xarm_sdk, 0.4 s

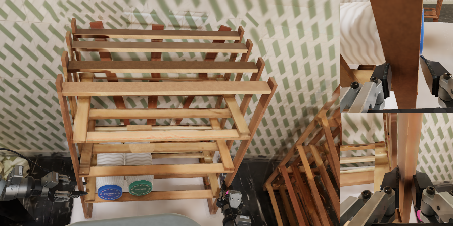R 492 -380 230, 94 -19 -28, -20 -98 0, 16. L 500 145 232, 13 -89 -43, -99 -16 2, 35. Camera 12 -1 1171, 66 -16 -74, -12 -99 11
right.set_servo_cartesian([491.7, -379.8, 230.2, 179.5, -73.6, -10.8])
right.set_gripper_position(132)
left.set_servo_cartesian([499.8, 145.4, 231.7, 177.4, -64.4, -78.7])
left.set_gripper_position(294)

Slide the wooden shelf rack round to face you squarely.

right.set_servo_cartesian([487.9, -376.9, 237.7, 179.7, -75.1, -12.0])
right.set_gripper_position(0)
left.set_servo_cartesian([511.8, 149.2, 236.8, 179.3, -65.2, -81.8])
left.set_gripper_position(0)
